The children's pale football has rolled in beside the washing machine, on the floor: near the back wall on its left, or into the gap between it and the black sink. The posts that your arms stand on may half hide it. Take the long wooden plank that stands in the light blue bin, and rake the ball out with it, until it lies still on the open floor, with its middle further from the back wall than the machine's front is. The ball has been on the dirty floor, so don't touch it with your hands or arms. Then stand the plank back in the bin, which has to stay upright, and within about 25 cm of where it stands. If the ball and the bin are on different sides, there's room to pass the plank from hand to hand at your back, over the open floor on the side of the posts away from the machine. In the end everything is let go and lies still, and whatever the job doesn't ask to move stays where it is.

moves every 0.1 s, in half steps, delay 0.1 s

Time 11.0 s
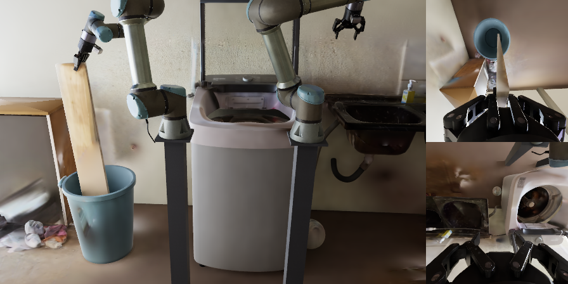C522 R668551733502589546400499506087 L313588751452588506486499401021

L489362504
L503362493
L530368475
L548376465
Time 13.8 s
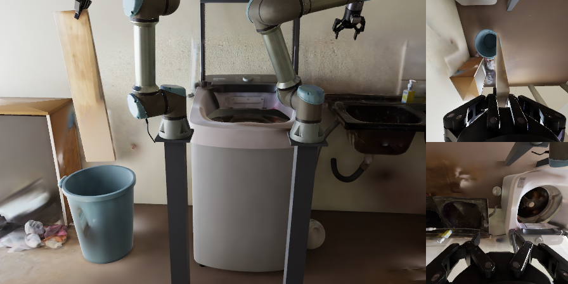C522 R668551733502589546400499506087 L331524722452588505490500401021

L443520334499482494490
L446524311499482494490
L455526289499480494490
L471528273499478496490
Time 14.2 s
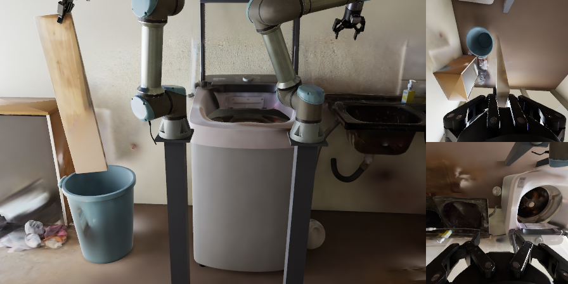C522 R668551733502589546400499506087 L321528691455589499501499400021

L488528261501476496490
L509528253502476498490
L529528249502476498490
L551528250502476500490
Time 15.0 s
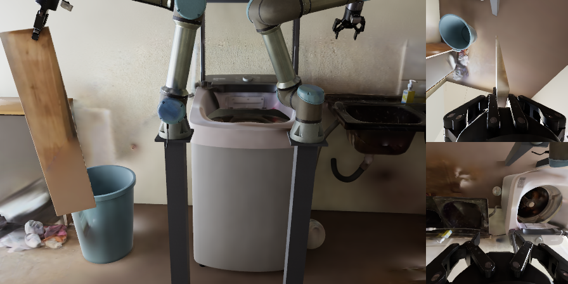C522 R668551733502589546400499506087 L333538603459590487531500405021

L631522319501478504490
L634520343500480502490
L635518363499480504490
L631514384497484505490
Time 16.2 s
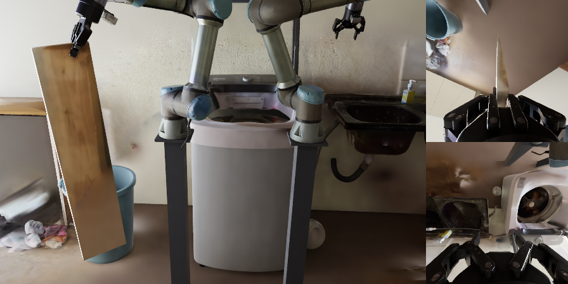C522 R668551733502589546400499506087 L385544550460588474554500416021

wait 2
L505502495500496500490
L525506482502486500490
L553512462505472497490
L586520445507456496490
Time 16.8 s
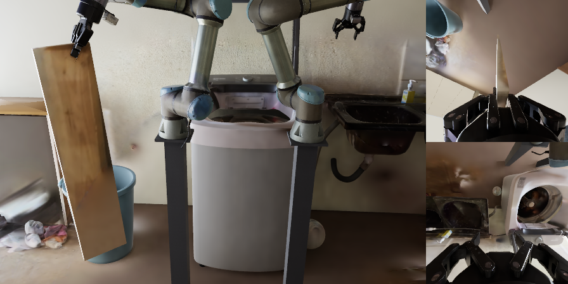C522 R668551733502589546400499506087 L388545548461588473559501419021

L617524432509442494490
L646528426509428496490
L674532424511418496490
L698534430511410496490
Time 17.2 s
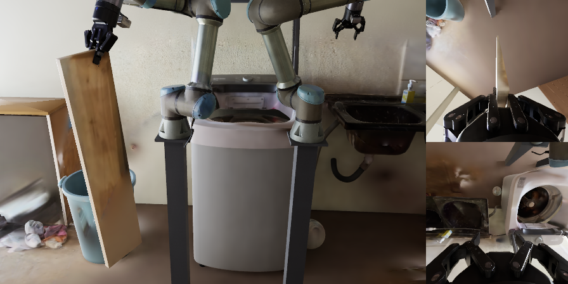C522 R668551733502589546400499506087 L410549536476591465585502447021

L719536442511404496490
L734532457507398496490
L743530477505394497490
L749528499503394495490
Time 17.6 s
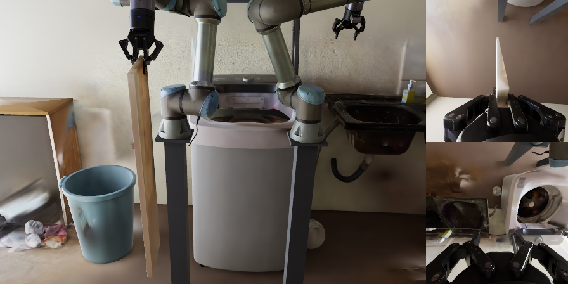C522 R668551733502589546400499506087 L450555525500593463600502506021

L750528521503396493490
L744522541499398494490
L731520560496400493490
L713516571496406493490
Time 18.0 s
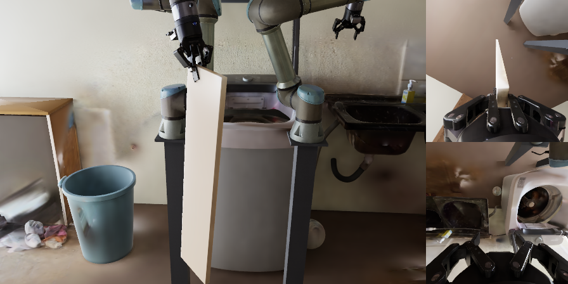C522 R668551733502589546400499506087 L495560529526593472575499566021

L693516582496414491490
L669512585496424491490
L640508581494436491490
L611508573496448493490
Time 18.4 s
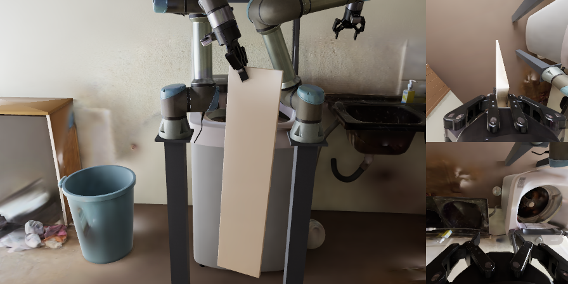C522 R668551733502589546400499506087 L529562544541590488530499595021

L581504556497462495490
L549504537499476496490
L520502516502490498490
L505500503
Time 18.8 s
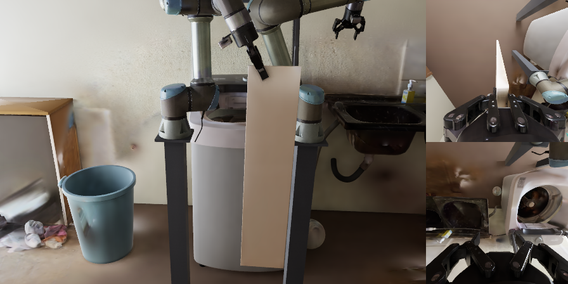C522 R668551733502589546400499506087 L543563553546589496508501600021

hold
hold
hold
hold
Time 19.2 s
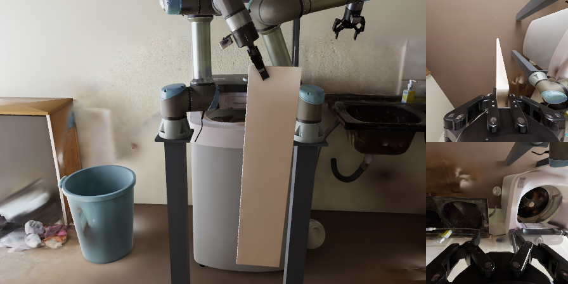C522 R668551733502589546400499506087 L543563553546589496508500600021

hold
hold
hold
hold
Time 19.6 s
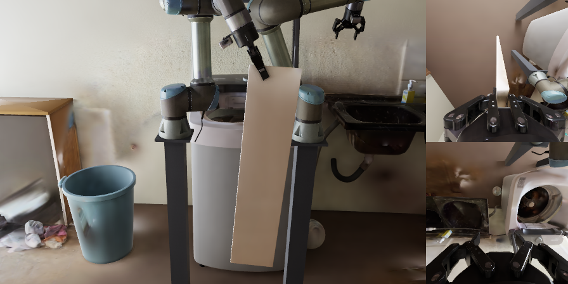C522 R668551733502589546400499506087 L543563553547588497508500600021

hold
R509500492
R532500469498506498500
R566500435493514497500
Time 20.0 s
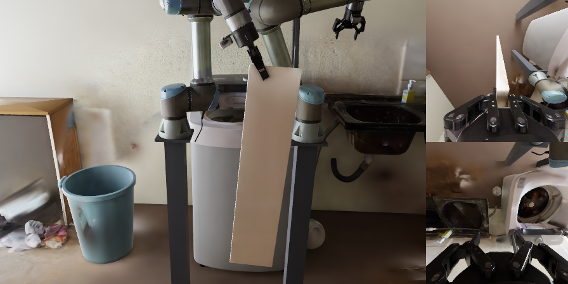C522 R669551732502589546400499506087 L543563553547588497508500600021

R597500396489522498500
R611498360485528499500
R615498327484530499500
R605498300484534501500
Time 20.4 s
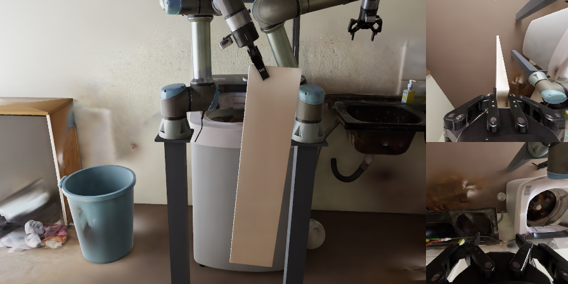C522 R686551713509592539402501520087 L543563553547588497508500600021

R587496283484534503500
R563496276485534505500
R537494280485532507500
R513494293488530509500
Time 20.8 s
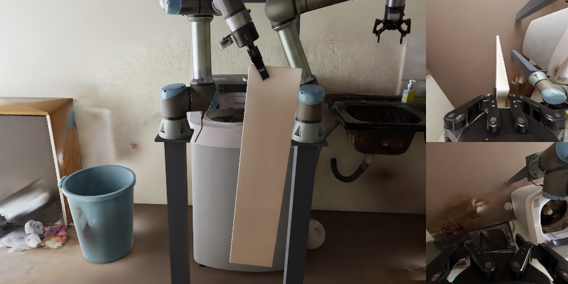C522 R701551673514595527409502541087 L543563553547588497508500600021

R494492315490528510500
R482494346491522508500
R480496386495518507500
R485498430497510505500
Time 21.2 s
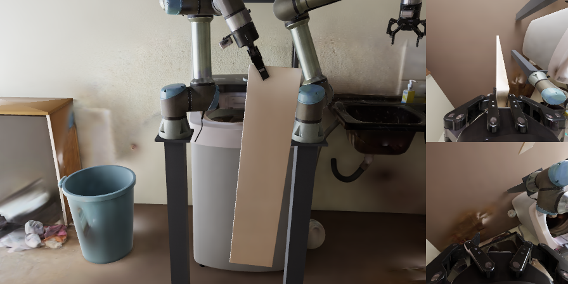C522 R700549641512597519417500555087 L543563553547588497508500600021

R494498471
R498500492
hold
hold
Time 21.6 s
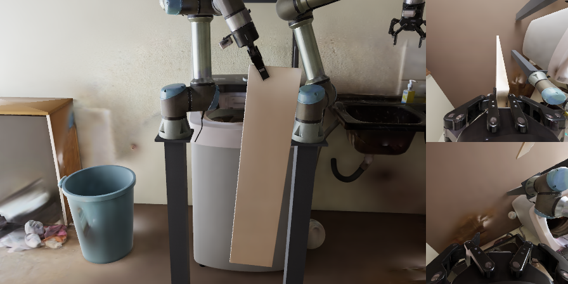C522 R699549635511598518418499558087 L543563553547588497508500600021

hold
R498500492
R498500470498504500500
R493500438496510499500
R486500405492516500500
R476500374490520502500
R460502349487526505500
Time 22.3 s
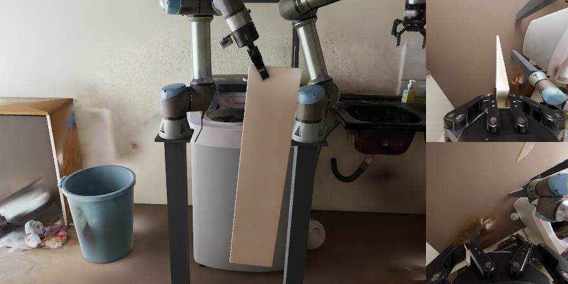C522 R697549623513598514423501563087 L543563553547588497508500600021

R441500328487530505500
R414500316485532507500
R388500309486534509500
R360498311484536512500
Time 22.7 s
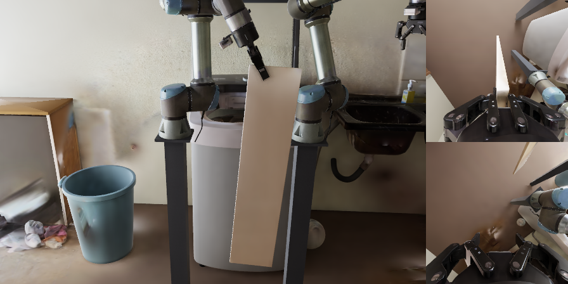C522 R685549592510599503436504576087 L543563553547588497508500600021

R333496321486538513500
R308494336489540515500
R287494355490540519500
R270494381492540518500
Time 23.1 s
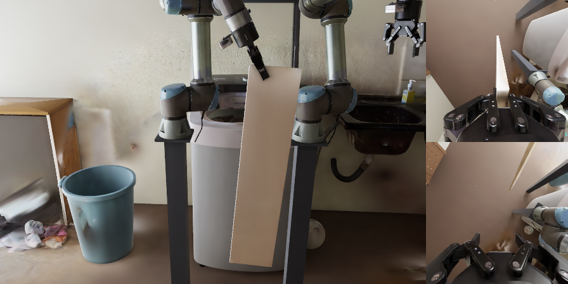C522 R654549559501600493456507589087 L543563553547588497508500600021

R261492412494540520500
R259490441498540519500
R264490468500538518500
R276490494502536518500
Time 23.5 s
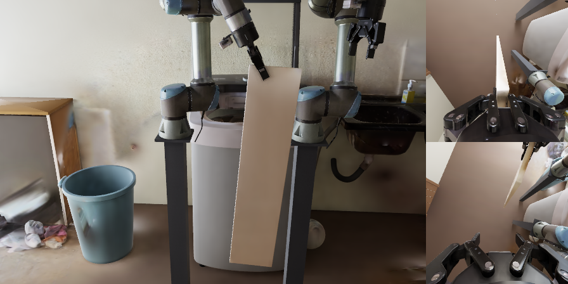C522 R610547544486599492479505598087 L543563553547588497508500600021

R293490515503532516500
R316490529505530513500
R344492535504524511500
R377492536504520509500
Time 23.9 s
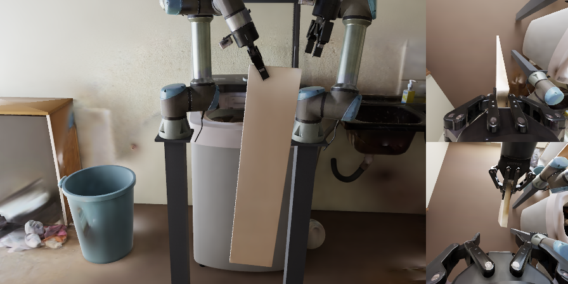C522 R574546547476597498499502600087 L543563553547588497508500600021

R411494531504514507500
R445498520503510504500
R475498509
R494500501
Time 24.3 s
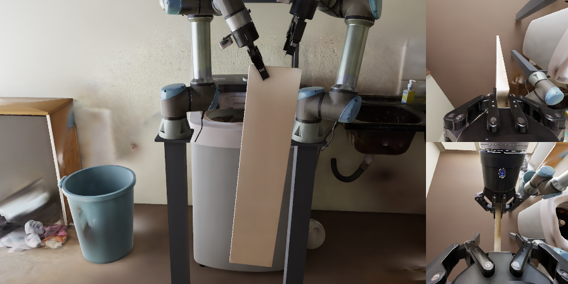C522 R558545552472596502507500600087 L543563553547588497508500600021

hold
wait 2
R489528498
R471592498
R456648503
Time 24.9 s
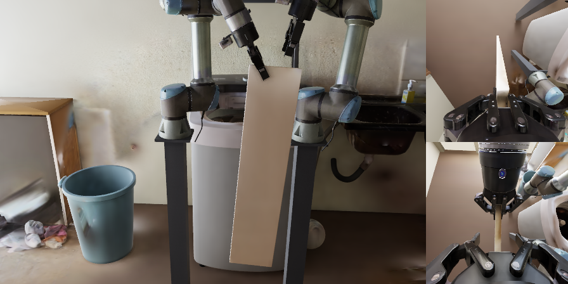C522 R557548551472596502508500600087 L543563553547588497508500600021

R465638507
R483574506
R496518503
hold
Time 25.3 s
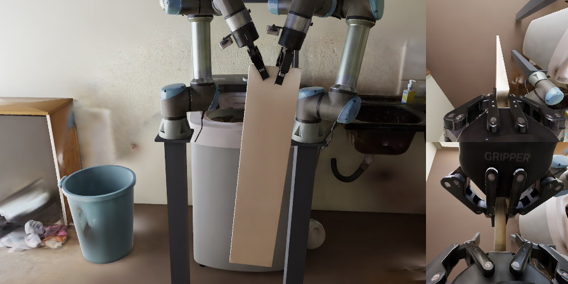C522 R551568552472596502508500600087 L543563553547588497508500600021

hold
hold
R500498500500500500460
R500500500500500500460
R500500500500500500460
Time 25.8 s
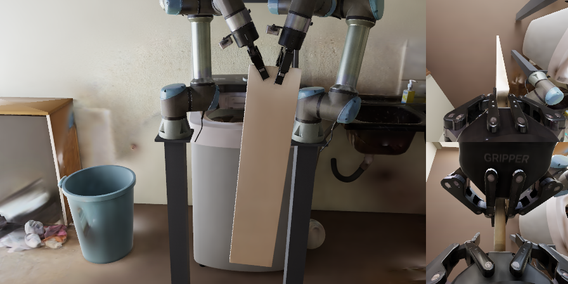C522 R551568552472596502508500600079 L543563553547588497508500600021

R500500500500500500460
R500500500500500500460
R500500500500500500460
R500500500500500500465
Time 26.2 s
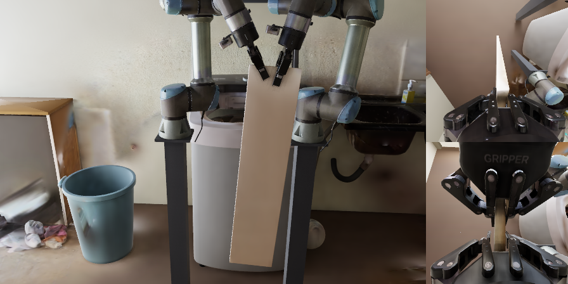C522 R551568552472596502508500600028 L543563553547588497508500600021

R500500498500500500480
R500500498500500500480
R500500500500500500480
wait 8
R500500500500500498490 L500502502500500498540
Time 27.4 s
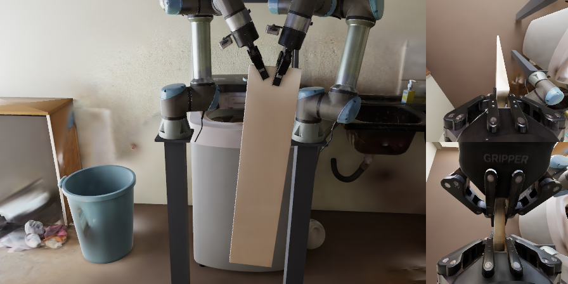C522 R551568552472596502508500600021 L543563553547588497508500600021

L500502502499500496540
R500500498499500494490 L498502502499500494540
R500498498499500494490 L496504499499500494535
R500498498498500492490 L498504498499500494522
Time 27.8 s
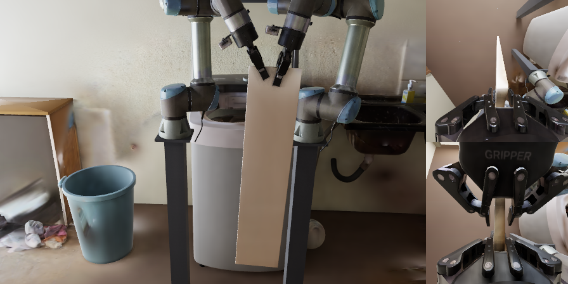C522 R552568552474597502508500600021 L543563553549587496508500600049

R500498500499500494490 L498504500501500494511
L498504500
L498504500
hold
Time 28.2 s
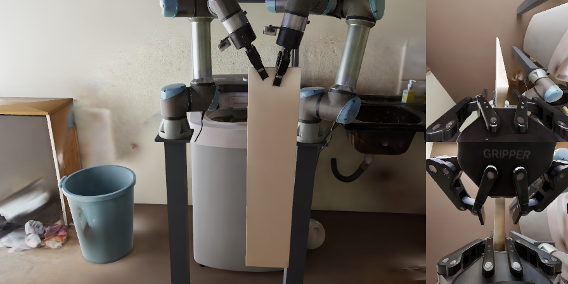C522 R552568552477597501508500600021 L543563553552586496508500600065

hold
hold
L486482501
L473460499
L455426501
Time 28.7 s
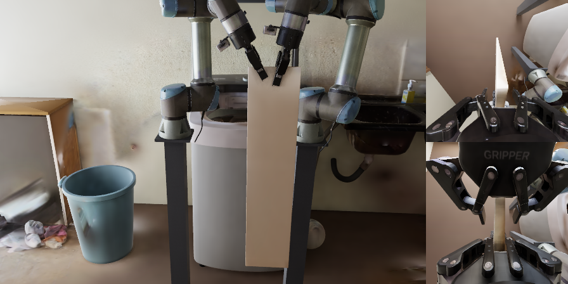C522 R551568552477597501508501600021 L542562553551586497508499600065

L447408503
L447410503
L456424503
L476460501
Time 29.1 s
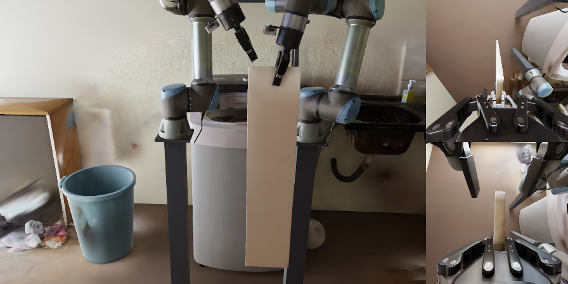C522 R552568552477597501508501600021 L533547554552586497508499600065

L490482502
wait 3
R504502497
R515506493500502498490
R533510483
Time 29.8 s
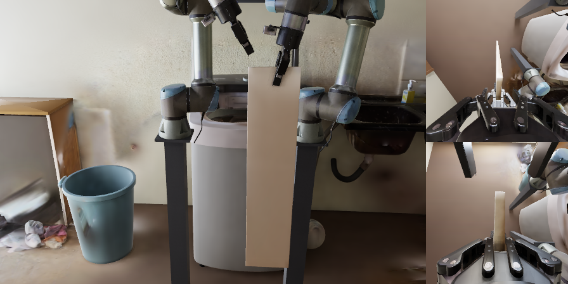C522 R552568552477597501508501600021 L531543554552586496508500600065

R552516475499504496490
R571522469497504496490
R587526467497508495490
R605530464497508495490
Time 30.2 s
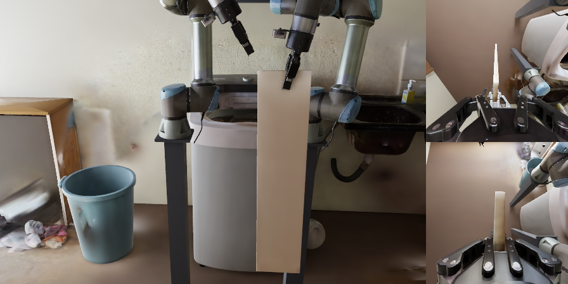C522 R562571547480598501510501599021 L531543554552586496508500600065

R619532465499510494490
R635538470499510494490
R646540477499510494490
R657542487501510494490
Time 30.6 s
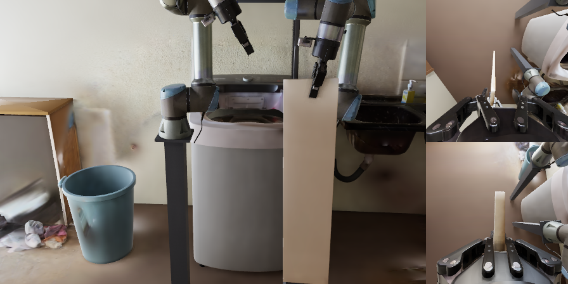C522 R584577541483599500517502599021 L531543554552586496508500600065

R663544498501512494490
R668544512503514495490
R671544525503514495490
R670544540504514497490
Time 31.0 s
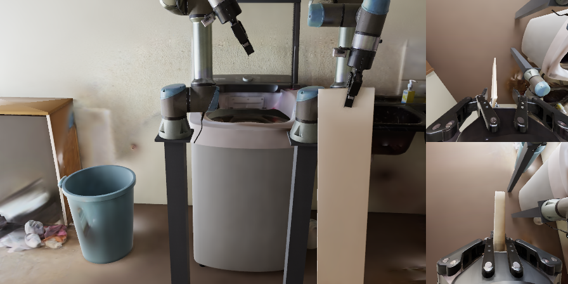C522 R613584541486599502524501597021 L531543554552586496508500600065

R669546554504514497490
R661546566504514499490
R653544578504514501490
R642542591505514503490
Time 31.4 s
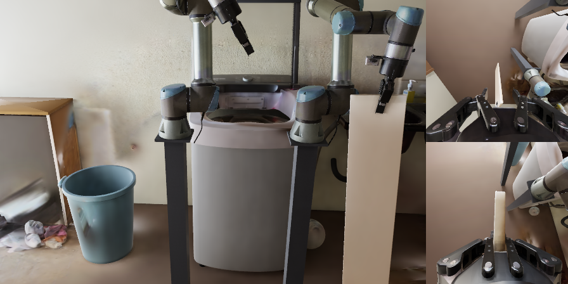C522 R644592551488599505533499595021 L531543554552586496508500600065

R629540597503512505490
R616538602503512505490
R604536605503512505490
R589534604503512505490
